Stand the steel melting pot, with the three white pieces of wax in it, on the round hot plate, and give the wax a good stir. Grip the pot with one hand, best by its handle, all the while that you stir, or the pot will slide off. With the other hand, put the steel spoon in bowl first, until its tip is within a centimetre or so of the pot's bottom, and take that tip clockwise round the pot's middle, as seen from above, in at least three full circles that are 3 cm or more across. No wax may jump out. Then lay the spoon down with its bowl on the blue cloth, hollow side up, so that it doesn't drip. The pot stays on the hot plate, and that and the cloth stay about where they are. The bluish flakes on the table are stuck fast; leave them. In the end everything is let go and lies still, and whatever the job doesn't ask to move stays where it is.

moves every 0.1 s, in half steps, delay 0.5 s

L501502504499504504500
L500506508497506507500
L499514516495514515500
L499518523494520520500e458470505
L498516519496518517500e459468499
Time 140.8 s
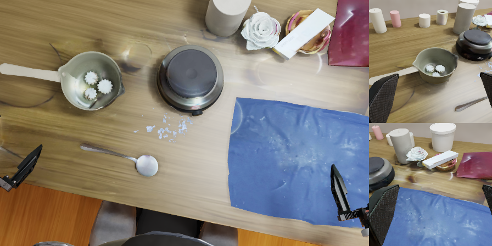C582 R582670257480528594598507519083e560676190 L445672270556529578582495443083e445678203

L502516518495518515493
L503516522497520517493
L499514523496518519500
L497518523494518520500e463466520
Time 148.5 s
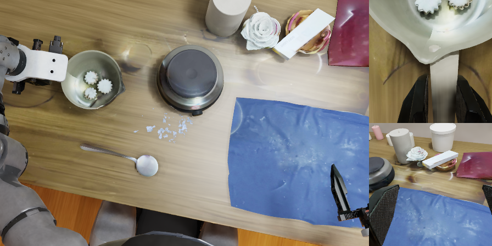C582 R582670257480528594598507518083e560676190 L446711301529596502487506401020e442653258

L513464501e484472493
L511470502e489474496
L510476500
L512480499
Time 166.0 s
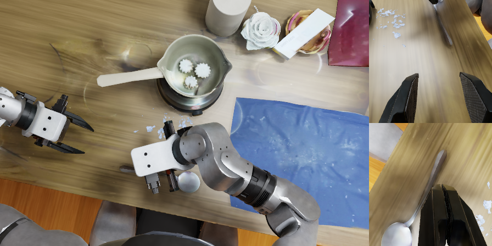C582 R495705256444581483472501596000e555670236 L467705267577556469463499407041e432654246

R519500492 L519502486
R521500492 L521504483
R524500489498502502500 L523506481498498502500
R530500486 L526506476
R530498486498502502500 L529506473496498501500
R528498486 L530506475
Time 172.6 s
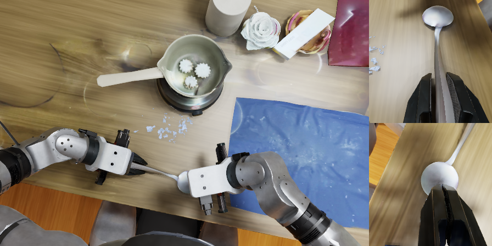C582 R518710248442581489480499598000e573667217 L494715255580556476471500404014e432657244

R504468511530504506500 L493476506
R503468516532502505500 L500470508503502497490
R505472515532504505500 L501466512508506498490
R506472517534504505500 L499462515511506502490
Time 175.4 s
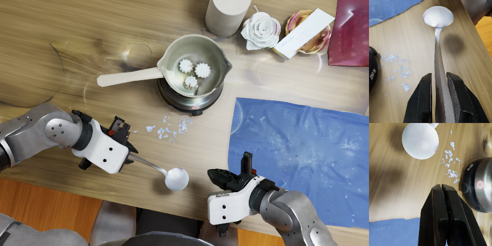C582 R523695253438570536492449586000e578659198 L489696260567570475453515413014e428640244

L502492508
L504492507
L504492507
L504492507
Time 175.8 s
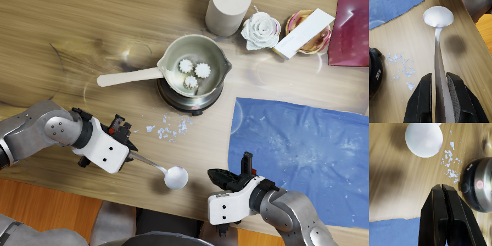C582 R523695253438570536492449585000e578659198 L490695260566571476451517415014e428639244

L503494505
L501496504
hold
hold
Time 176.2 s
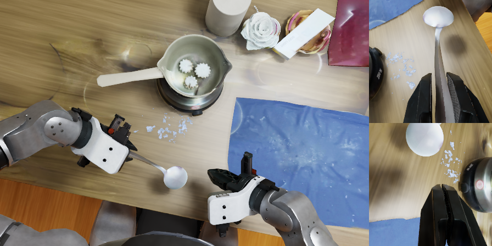C582 R523695253438570536492449585000e578659198 L489694261566572476450517415014e428639244

hold
hold
R498500502502500500514 L501492506503502503490
R498498502506502501505 L502484510507506505490
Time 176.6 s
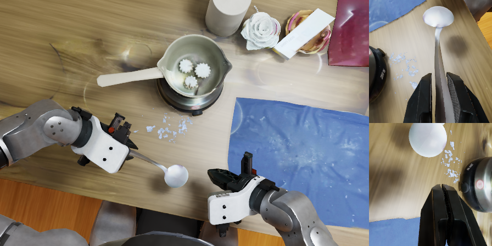C582 R523695253438570536492449586000e578659198 L490694261566572477450519415014e428639244

R497498505510502500500 L503478512510508508490
R493496506513502501500 L504476511510510508490
R491492508513500503506 L503476514512510508490
R491494504513500503506 L503476514512512508490
R493496504509500502505 L502484508509508506490
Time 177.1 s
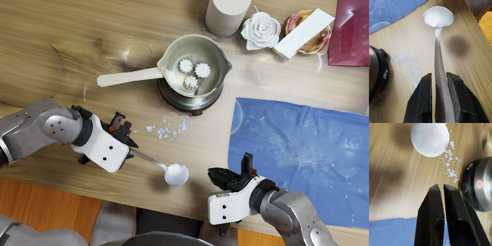C582 R524695253439570537492448585005e578659198 L490692262566572478449520416014e428638244

R493496504509502502505 L502484510509508506490
R493496504509500502505 L503480512510510508490
R493494506511500502500 L504476518514510509490
R491494506513500503500 L504476518514510509490
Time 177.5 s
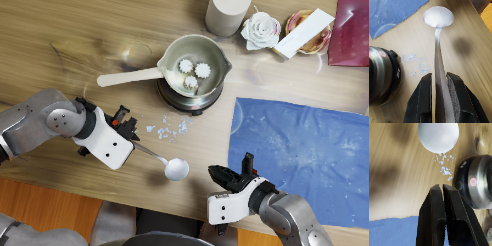C582 R523695254439567543494442581003e578659197 L491688265561576480444524421014e429637245

R493496504511502504500e489514488 L503478516512510508490
R493498504511502502500e489514488 L504478518512510508490
R493494508513502501500 L502476518514510507490
R496494509513502501500 L503474522514508509490
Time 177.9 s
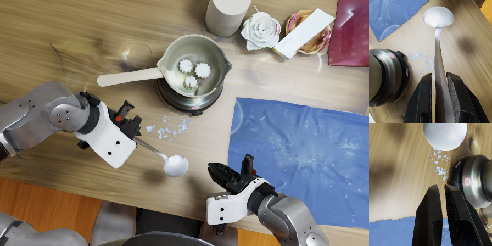C582 R523694255440564547495438578006e577660196 L491683267558580481438527426014e430636247

R493496506513502503500 L503474522514508509490
R493498504511502502500 L502476520514508507490
R493498504511502502507 L502476520514508507490
R493496504511500502507 L503476522514508507490
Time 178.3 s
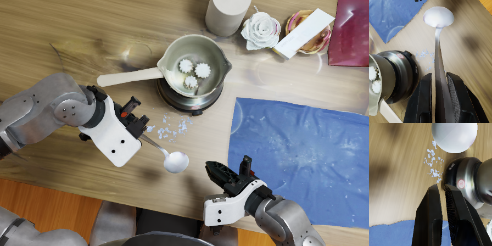C582 R522694256440560552496433574006e576661194 L493679269553583484432530433014e431635249

R493496504511500504500 L505474523514508509490
R491496504511502504500 L503474524514508509490
R491498504511502504500e485516489 L503474522514508507490
R493496504511502502500 L501474522514508507490
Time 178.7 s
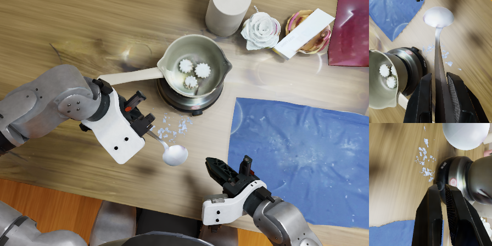C582 R522693258440556558498427568007e575662193 L493674272548587487426532440014e433634251

R495496505511500502500 L503472522514508507490
R495494507513502501500 L505472522516508507490
R493494506513502503500 L503472522516508507490
R491496504511502504500 L503474522514508507490
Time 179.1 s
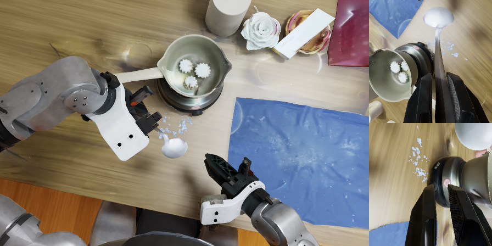C582 R521692259441551562500422563012e574663192 L494669275543590492421533448014e435633254

R490496502511500502507 L505472522514510507490
R489496504511500504507 L507472523516510507490e519472510
R489496504513502503500 L507472525518510508490e518468508
R489496504513502503500 L505478523514510509490
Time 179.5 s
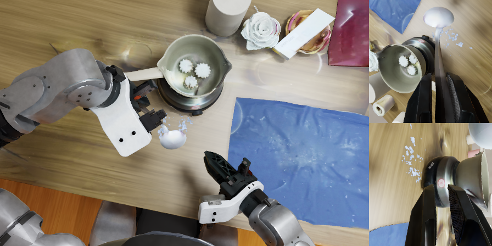C582 R521692261442546567501418557012e573665191 L495665278539592496417534456014e438632256

R490498502509500502500 L503492514506506507490
R485498507511500502500 L508492519512508510490
R477496515513502503500 L515490521519512512490
R473494518515502505500 L518488525523514511490e526470509
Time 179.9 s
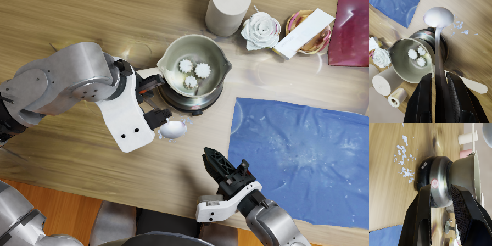C582 R521691262442541571502414551018e572666190 L496659282536593504413535466014e441629258

R473496518513502503506 L513490524521512510490e521468504
R473498516511502502506 L512498520517510511490
R469498519511502502500 L514506517513508512490
R469498519511500502500 L516500519516508509490
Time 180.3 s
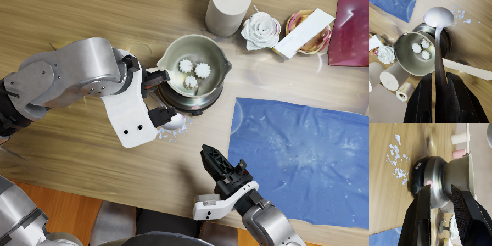C582 R519691264443535575503411545019e570668190 L498656284532594508409533474014e443626259

R476500511507500503500 L512496518513506505490
R476500511507500503500e475520507 L512494518513506505490e516476497
R472496514509500502500 L514494517514508507490e518472496
R467494517511500502500 L514498517516510509490
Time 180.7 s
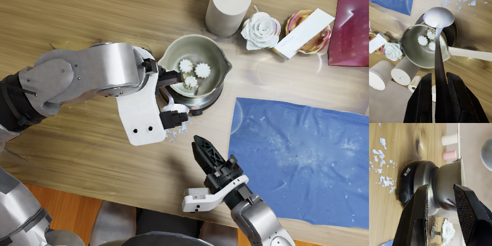C582 R516690268445528578505407537024e566672193 L501655287527595516405529487014e447622261

R469496519510500500500 L514504517514510509490
R472496512507500503500 L510498516514506507490
R472496512507500503506 L512494518514506507490
R468496515509500504506 L514494517516508507490e520480498
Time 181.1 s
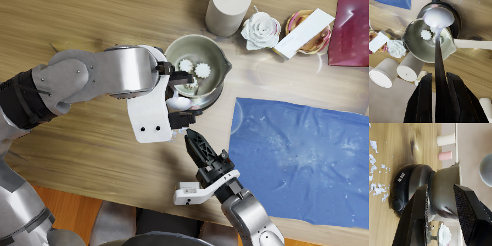C582 R512690271445523580506405532024e563676195 L504653289525594523404527495014e450620262

R465494518511500504500 L516494519518510508490e522478497
R465496518511500502500 L512496520516508509490
R470494513509498502500 L510500518512506508490
R470494513509498502500 L512494520514506507490
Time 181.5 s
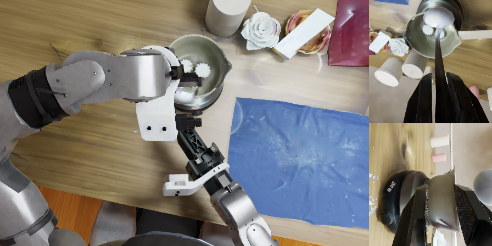C582 R508690275447519582506404527025e558679198 L506654290522593528403522504014e453618262

R468494513509498502500 L512492520516506507490
R466492513509500504500 L514492519518508506490
R470494513509500502500 L512492518515506505490
R471492510509498502500 L512492518515506505490e515484495
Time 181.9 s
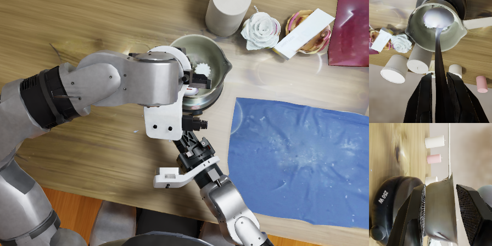C582 R505690278448514584507402521029e554681201 L509653292520592534402517512014e456615262

R473492508507498503500 L510492516513504505490e515482495
R473492506507498503506 L505494515511504506490
R475492507507498503506 L505498515509502504490
R475490507507498503500 L505494515511502504490
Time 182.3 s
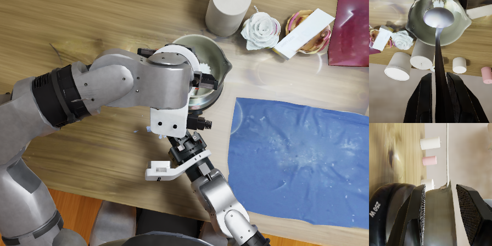C582 R501690282449510585508402516029e551683204 L511653294519590539403512519014e459614262

R477490505507498503500 L507492515511502504490
R476490503507498503500 L507492513511502504490
R476490503507496503500 L507492513509502504490
R476490503505496503500 L505492513509502502490
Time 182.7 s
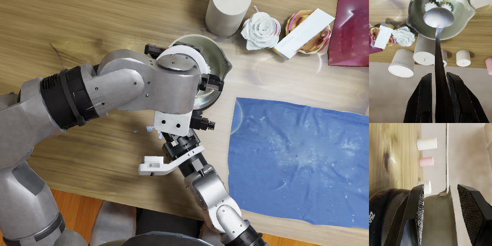C582 R499690284449507586508401513033e549683206 L513652295519588544403509524014e461613262

R476488503505496503500 L505492513509502502490
R476488501505498503500 L505492513509500502490
R478488503507498503500 L505492513509500504490
R480488500505496503500 L503492514509500502490
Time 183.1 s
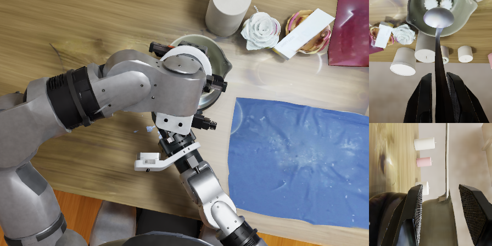C582 R497690286450505587508401510035e547684208 L514652296518587547404506527014e462613262

R478488501505496503500 L503492514509500502490
R476488501505496503500 L503492514509500502490
R476488501507496503500 L505492513509502502490
R476488503507496503500 L505492513509502502490
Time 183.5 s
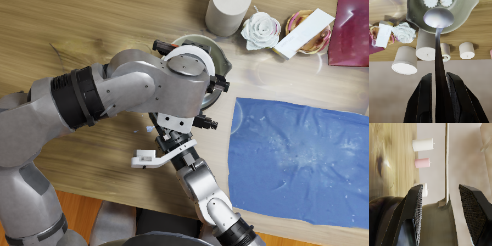C582 R496690287450503587508401508035e546684209 L515652297518586548405503530014e463612262

R478488501505496503500 L504492511509500502490
R479488498505496503500 L502492510506498501490
R483488496 L500492510506498501490
R483486496 L500492508506498501490
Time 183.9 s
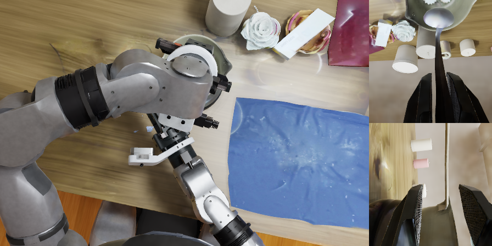C582 R495690288451502587508401507035e545684211 L516652297518585550405501531014e464612262

R483486496 L500492508506498501490
R483486496 L499494506
R487488495 L499498504
R491492498
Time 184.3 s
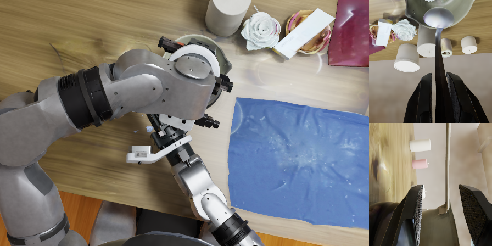C582 R494690289451501587508400505035e544684212 L517652298518584551406500533014e465612262

R496494499
hold
hold
hold
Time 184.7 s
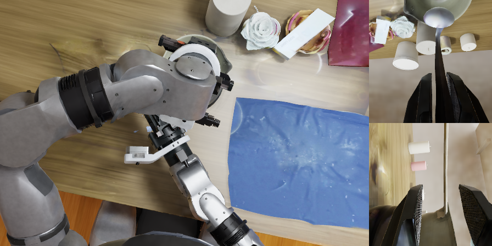C582 R492689288450500586509400505035e543684212 L517651299518583553406499533014e465612262

R491496514500500498496
R483494528502500498500
R487502523
R492512522497502495495
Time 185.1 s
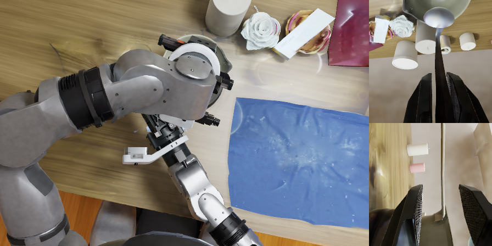C582 R492688288449499586509401504035e543684212 L517651299517583554405499532014e465612262

R493508524499502496495
R489504527
R495506524
R496506519
R497504517
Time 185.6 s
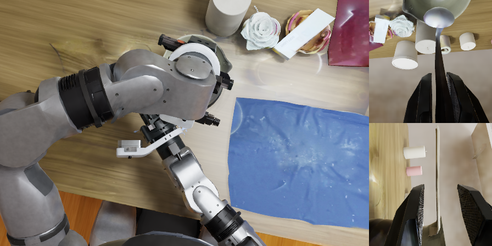C582 R489686291448497586509400502031e541683216 L517651299517583554405499532014e465612262

R496504517
R496504517
R497506515
R500506510498502498473
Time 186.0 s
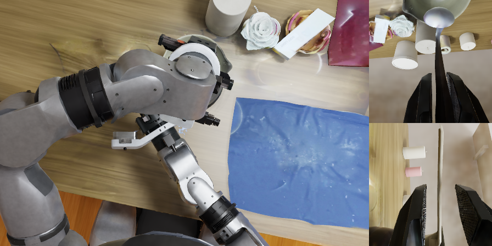C582 R486686295448498586507400501027e539683220 L517651299517583554405499532014e465612262

R501504506498502498473
R503502503498502500487
R503504503
R503506503
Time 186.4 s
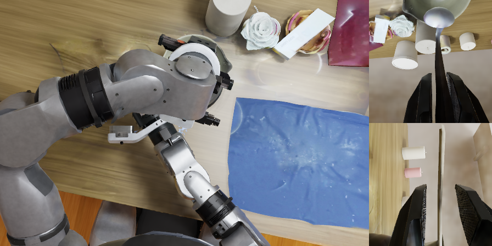C582 R485686298448498586507400501027e537682222 L517651299517583554405499532014e465612262

R502506502
R502506502
R502506502
R502506502
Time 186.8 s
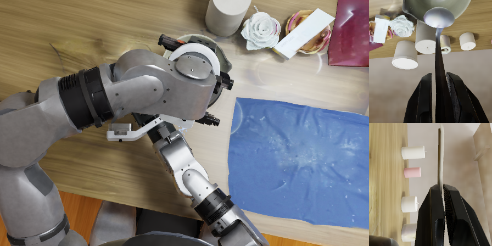C582 R485686299449497586507400501003e537682223 L517651299517583554405499532014e465612262

R502506502
R502506500
R502504500
R502504500
R502504500
R502504500
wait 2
L501510504
L502522508
L502532510
L500536510
L500536510
L500536510
L502530508
L502528508
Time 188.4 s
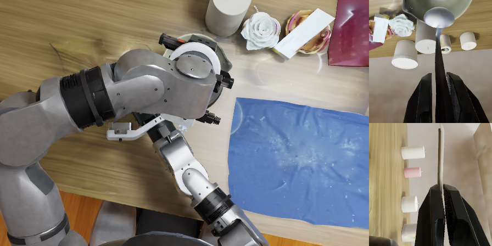C582 R485686299449497586507400501003e537682223 L517653300518582554405499532014e465613263

L502530508
L500534510
L503534512
L503532512
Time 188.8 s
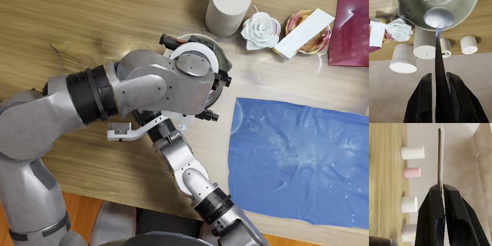C582 R485686299449497586507400501003e537682223 L517658302517582554405499532014e465615264

L500532510
L500532508
L510522498
L522512487
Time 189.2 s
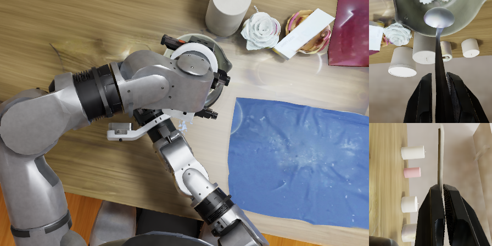C582 R485686299449497586507400501003e537682223 L518663303517582554405499533014e466618265

L525504482e515514505
L519502475e509512504
L516500470
L513502466
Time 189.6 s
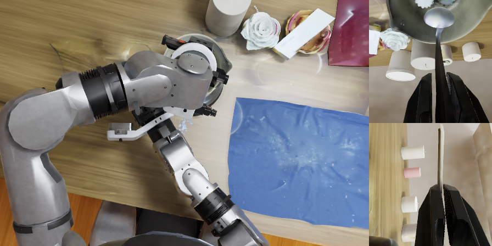C582 R485686299449497586507400501003e537682223 L518668305517582554405499532014e467620267

L505502464
L498504462
L494504462
L485502468
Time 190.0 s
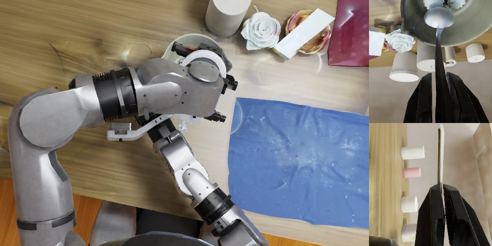C582 R485686299449497586507400501003e537682223 L521669302517582555405498532014e469622267

L478502474
L475502477
L474504483
L472504492
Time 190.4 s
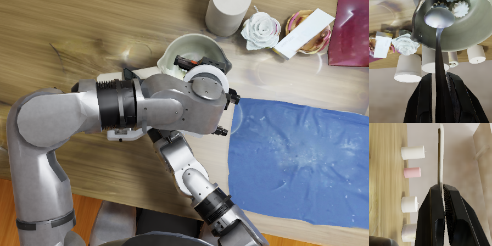C582 R485686299449497586507400501003e537682223 L522669297517582555405498533014e468622267

L472504496
L477504505
L480504512
L479504517
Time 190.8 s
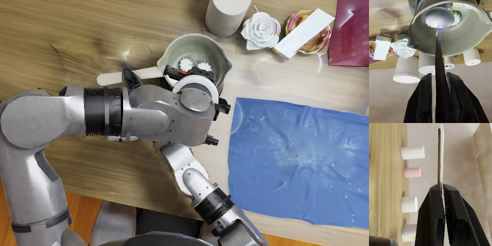C582 R485686299449497586507400501003e537682223 L518669294517582555405498532014e464621267

L485506524
L491506526
L496506528
L503506526
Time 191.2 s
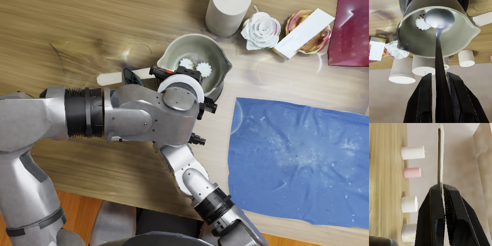C582 R485686299449497586507400501003e537682223 L513669294517582555405499532014e460621266

L512506526
L513506524
L518504519
L523504513
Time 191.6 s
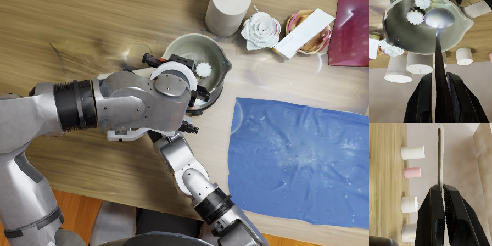C582 R485686299449497586507400501003e537682223 L511669299518582555405499532014e458621265

L526504509
L527502500
L527500492
L528498488
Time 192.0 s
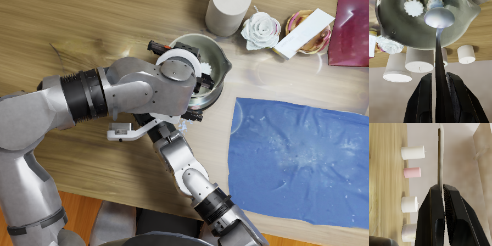C582 R485686299449497586507400501003e537682223 L513669303518582554405499532014e462622266

L523496481e513510503
L519496475e507510503
L520496469
L511498467
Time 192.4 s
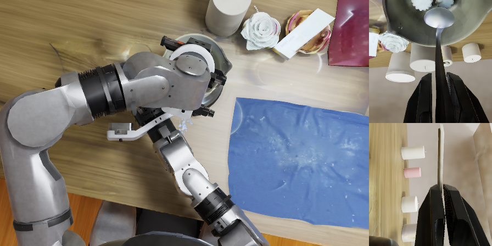C582 R485686299449497586507400501003e537682223 L518670305517582554406498533014e466622267

L502500463
L498502462
L489502468
L482502471
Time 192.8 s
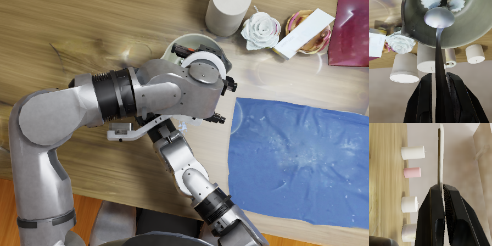C582 R485686299449497586507400501003e537682223 L521670302517582554405498532014e469623268

L478502474
L477504478
L472504485
L471502490
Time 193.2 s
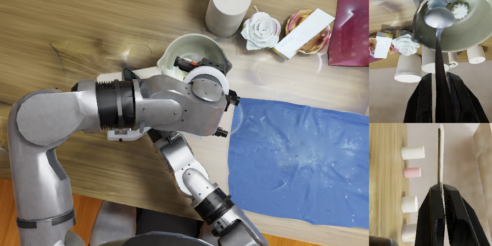C582 R485686299449497586507400501003e537682223 L522669297517582555405498532014e468623268

L475502499
L477502507
L478504513
L484504520
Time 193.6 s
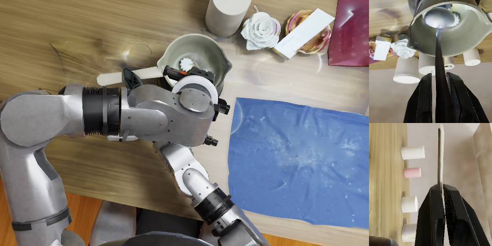C582 R485686299449497586507400501003e537682223 L517669294517582555405498532014e464623267

L489504525
L491504526
L498504529
L506504529
